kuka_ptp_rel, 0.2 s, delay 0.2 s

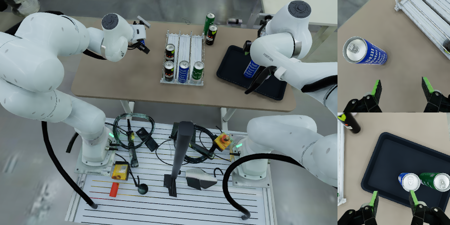R joints 8 -45 3 -156 -4 131 13, 390 -348 200, 35 0 -94, 0 -100 0, 61. L joints -20 -18 -1 -157 0 170 15, 476 229 99, 47 -17 -86, -55 -82 -14, 84. Camera -305 16 907, 43 3 -90, 8 -100 1

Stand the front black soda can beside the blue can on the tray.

R: PTP_REL {A1 1.28, A2 1.00, A3 3.29, A4 0.81, A5 1.11, A6 -0.05, A7 3.53}
R: GRIP(61.6)
L: GRIP(84.2)
